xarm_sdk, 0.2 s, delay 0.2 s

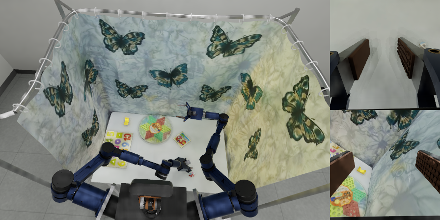R 586 -105 325, 11 99 -1, 75 -7 66, 75. L 300 -229 31, 24 -54 -81, -92 -39 -1, 38. Camera -146 -44 1390, 57 2 -82, 6 -100 2
right.set_servo_cartesian([586.0, -104.8, 325.1, 91.3, -48.7, 172.6])
right.set_gripper_position(845)
left.set_servo_cartesian([300.1, -228.6, 31.0, -178.9, -36.0, -67.5])
left.set_gripper_position(424)

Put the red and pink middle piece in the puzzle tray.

right.set_servo_cartesian([584.3, -102.4, 323.7, 91.3, -49.0, 172.8])
right.set_gripper_position(848)
left.set_servo_cartesian([238.7, -244.9, 25.7, -179.4, -36.3, -72.2])
left.set_gripper_position(435)
